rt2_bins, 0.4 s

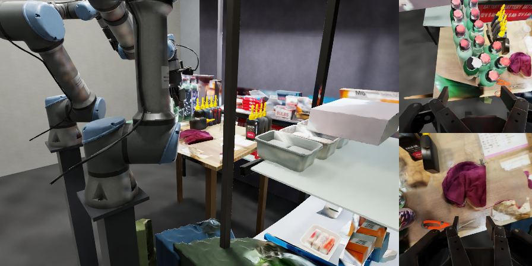R 459 -10 188, 19 -3 -98, -15 -99 0, 50. L 371 368 419, 47 -2 -88, 2 -100 4, 87. Camera -199 -958 405, 61 74 -30, 77 -64 0

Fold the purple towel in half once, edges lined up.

1 128 128 128 128 128 128 109 128 128 128 128 128 128 1
